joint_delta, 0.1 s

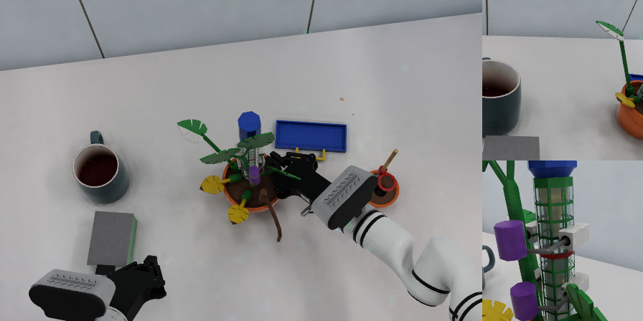R joints 15 113 -123 -52 -17 -20 40, 461 -71 65, 73 57 -37, 62 -79 0, 5. L joints -13 -79 169 118 37 -49 -105, 301 137 104, 68 -35 -65, -28 -94 21, 0. Camera 102 23 1030, 35 -4 -94, -11 -99 0

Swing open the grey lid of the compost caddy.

R500500500500500500500495 L666474461410740594443501
